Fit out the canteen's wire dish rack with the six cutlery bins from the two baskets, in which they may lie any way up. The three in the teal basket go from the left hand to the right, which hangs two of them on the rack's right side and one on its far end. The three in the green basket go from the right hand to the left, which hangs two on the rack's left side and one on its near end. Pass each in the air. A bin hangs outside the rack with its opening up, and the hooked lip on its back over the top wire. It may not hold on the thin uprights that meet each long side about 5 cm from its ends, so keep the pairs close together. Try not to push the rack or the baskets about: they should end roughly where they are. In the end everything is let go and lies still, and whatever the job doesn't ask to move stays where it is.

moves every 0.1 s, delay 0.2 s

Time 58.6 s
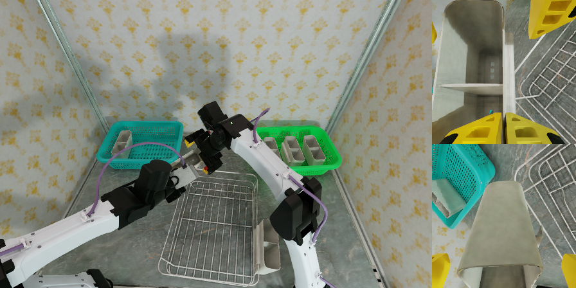C546 R481643374451583527556554437090 L469650358531553579554558439003

hold
hold
hold
R499501501500500500460
R500500501500500500460
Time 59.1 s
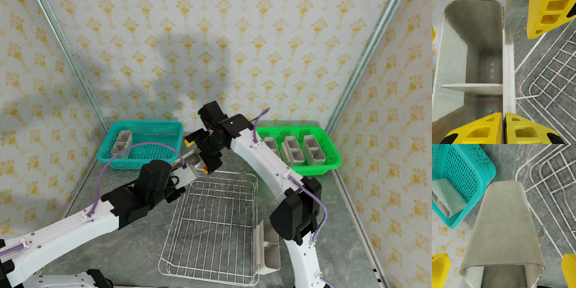C546 R481643374451583528556554438090 L469650358531553579554558439003

R500500501500500500460
R501500500500500500460
R501500500500500500460
R500500500500500500460
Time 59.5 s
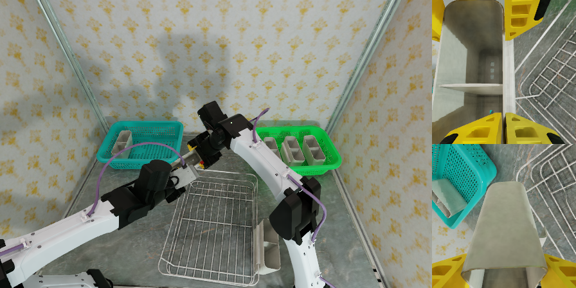C546 R481643374451583528556554438051 L469650358531553579554558439003

R500500500500500500460
L501501500499500500522
L501501500499500500522
L500500500499500500515
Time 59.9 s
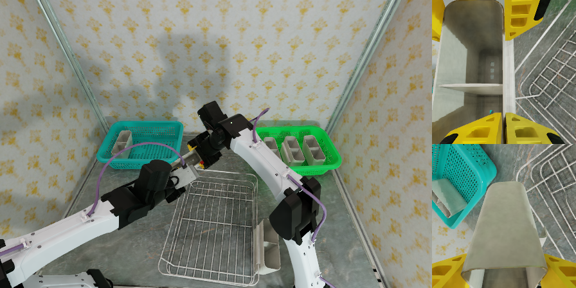C546 R481643374451583528556554438051 L469650358531553579554558439005

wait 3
L499489489503502496500
L496479479507504492500
R504505506498502499490 L482474478509502488500
R508510512496504499490 L471471482510500484500
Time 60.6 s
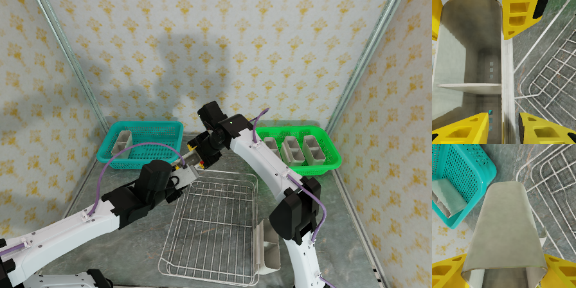C546 R481643374451583528556554438051 L469650358531553579554558439023

R509511512496505499490 L477476491508499485500
R516511512494507499490 L476489507504496488500
R520508513492509499490 L478499517501495489500
R523508514491511500490 L472505525499493490500
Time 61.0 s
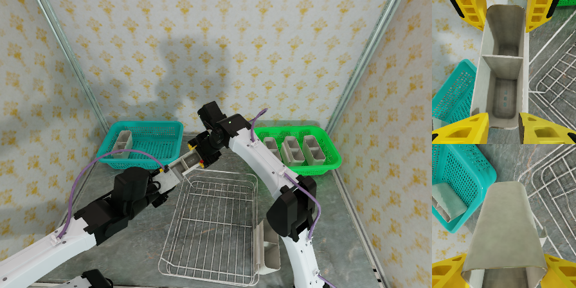C546 R481645377452583528555554436051 L460644353535544583561556444023

R518507508491509500490 L481504519499496492500
R519506502489509500490 L484505519499497492500
R518502500489510501490 L482505521500496491500
R521500501488511502490 L475506526500493490500
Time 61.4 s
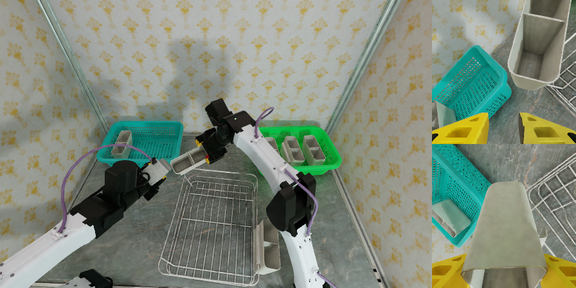C546 R487647383454584529549551430051 L451646360529544585569551449023

R518501499489510502490 L482503520500495492500
R519501499489510502490 L483502520501496492500
R519503497488510502490 L481501523501495491500
R521502498487511503490 L473501529501493491500
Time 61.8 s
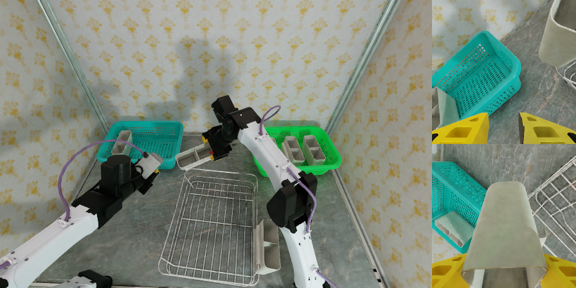C546 R492646386456585530541548423051 L443649367524547585576546454023

R517502497488509503490 L481496523502495492500
R518504498488509503490 L483490524504495492500
R518505497487510503490 L482485528505495491500
R520506497486511503490 L474487534505492491500
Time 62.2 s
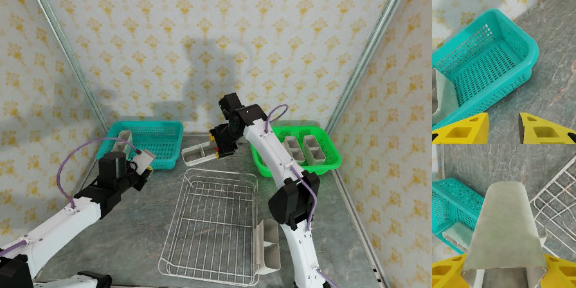C546 R498646389458586530533545417051 L434656373518551584582540458023

R517505496488509503490 L480488527505494492500
R519507496487509503490 L481490526504495492540
R520508496487510503490 L479490528504494492540
R522510498486511504490 L472491534503492492526
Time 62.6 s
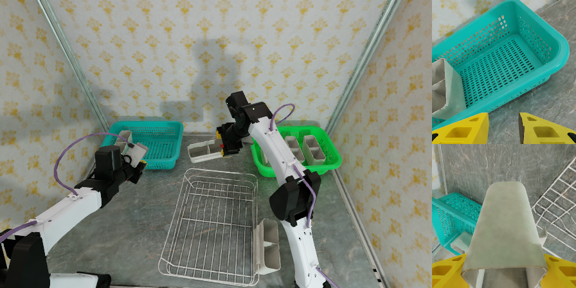C546 R504647391459587529524540412051 L426658381513552584587535465033

R517509496488509504490 L480490527504494493506
R517510497488509504490 L480494524502494493500
R518511497488510504490 L477498525500493493500
R521514498486511504490 L470502529498491492500
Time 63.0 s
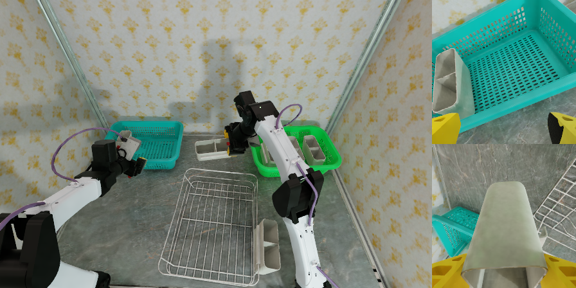C546 R510649394461588528514536408051 L418660388508554584591530472068

R517514497487509504490 L477503521498493493500
R518518497486509504490 L477505519498493493500
R518517497487510504490 L476505521497492493500
R519517497486511504490 L469506527497490493500
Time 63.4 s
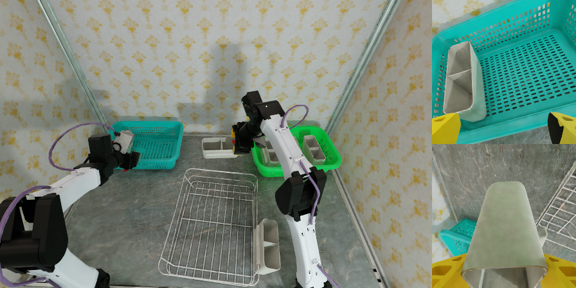C546 R517651397462588527505531405051 L410662396502556583595525480068

R516517496487509504490 L475505521497491494500
R513522495486508503490 L477507517497492494500
R509522493487506503490 L479508515497492495500
R507520492487505503490 L477508517497492495500
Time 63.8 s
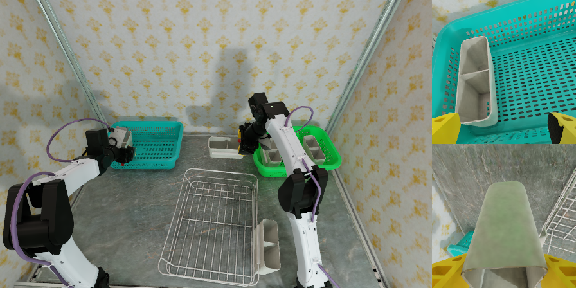C546 R523655399463589526495526404051 L402664403498559581597520488068

R507518492488505503490 L478508514497492496500
R506517491488504503490 L482507512497493496500
R504511490490503503490 L488503507498495497500
R502509490491503503490 L490504506499496498500
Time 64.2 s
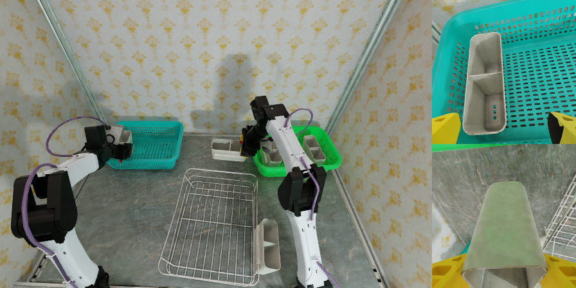C546 R526661401464590523491521403051 L397667408496561579599516494068

R501508490492502503490 L491505506499497499500
R502509491492502503490 L490507508499497499500
R502511492492502502490 L490506508499497499500
R503514492491502502490 L490505508500497498500
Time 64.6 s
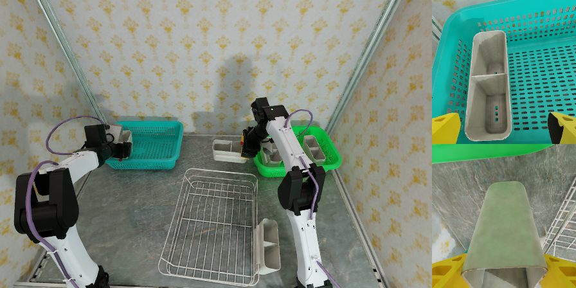C546 R526663401464591522490519402051 L395669410495562578599514495068

R503515492491502502490 L490504508500497498500
R502510492492502502490 L491503507
R502505492494502502490 L493501505
R501502492494502503490 L495500504
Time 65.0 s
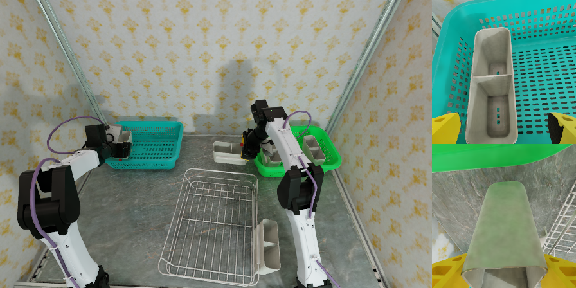C546 R527666402465592520490517402051 L394671412494563577599513496068

R501501491494502503490 L495498503
R501502491494502502490 L495498504
R501502491494502502490 L495498504
R501501492495501502490 L496499503
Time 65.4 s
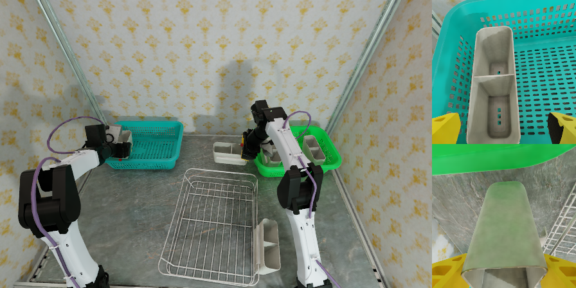C546 R527666402465592519489517402051 L393671412494563577599513497068

R500501492495501502490 L498501501
R500501494496500501490 L499502500
R499501496
R499501498
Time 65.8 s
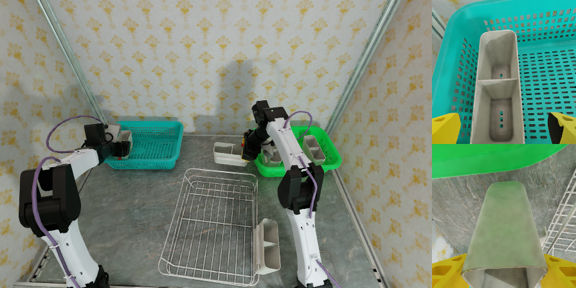C546 R527667401464592517488513402051 L392671413494563578599512498068

R500501498
hold
hold
hold
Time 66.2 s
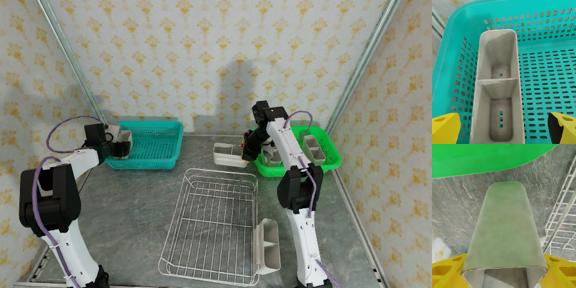C546 R527667400463592515488511401051 L392671413494563577599512498068

R503502493498499499490 L497505506
R506503485496498498490 L494511514499500500500
R505504479495497498490 L492518519498499500500
R503495479497497499490 L492524519497499500500
R500481485502497500490 L494523513497500500500
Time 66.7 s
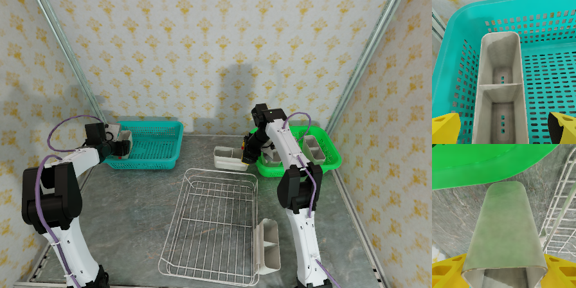C546 R528672397464593509488504401051 L391672416493563577599512499068

R498474490505497501490 L496520510497500500500
R498480492504497501490 L497511505
R499488494502498500490 L499503503
R498493496
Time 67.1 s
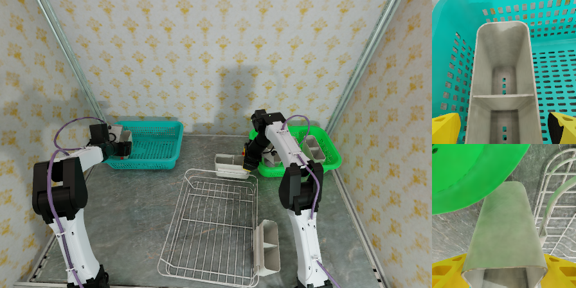C546 R529675392465594502488498401051 L389680421493566575599511499068

R498496496501498500490
R498496496
R498495499
R497498498501498500490
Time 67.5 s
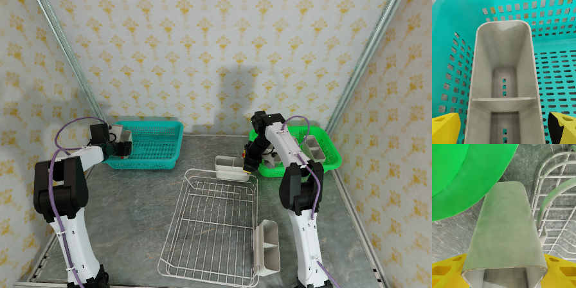C546 R529676391466594500488496401051 L389681421493566575599511499068

R497498499
R497499499
R497501499501498500490
R497503499
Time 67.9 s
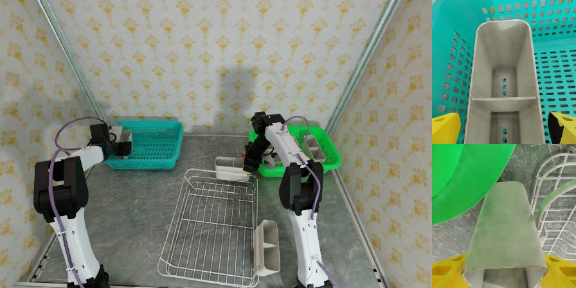C546 R529677391466594499488495401051 L389681421493566575599511499068

R497503499
R498503499
R498503499
R498503499
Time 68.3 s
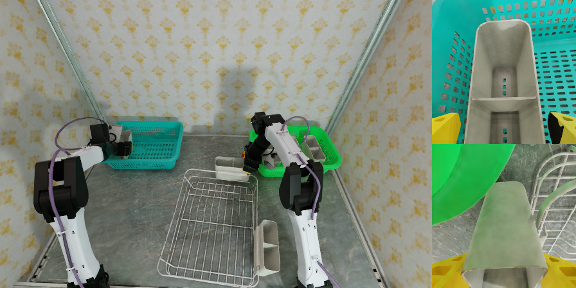C546 R529677391465594499488495401051 L389681421493566575599511499068

R499502499
R499502499
R499502499
R499502499
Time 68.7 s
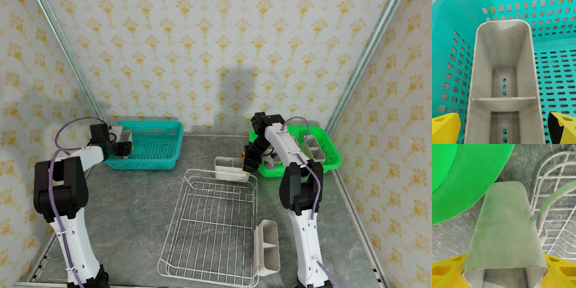C546 R528677391464593499488495401051 L389681421493566575599511499068

R499502499
R499502499500498498528 L500500500500500500460
R499502499500498498528 L500500500500500500460
R499502499500498498524 L500500500500500500460
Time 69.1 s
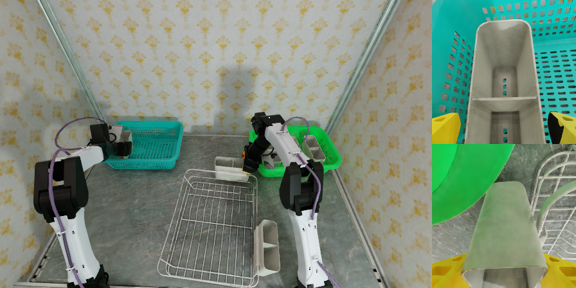C546 R528677391464593499488495401052 L389681421493566575599512499059

L500500500500500500460
R502502500 L500500500500500500460
R503502501
R504493501502500499500 L500495499501500500490
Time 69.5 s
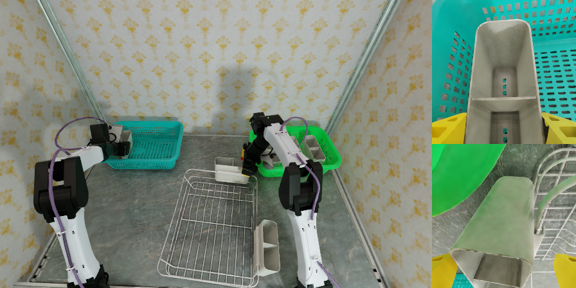C546 R527677390464593499490495401077 L389681421493566575599512499051

R504485501503501500500 L501489499502500500490
R505472501506501501500 L501479498504500501490
R506459502509502502500 L501468497506500501490
R504451504513500502500 L501454497509500502490
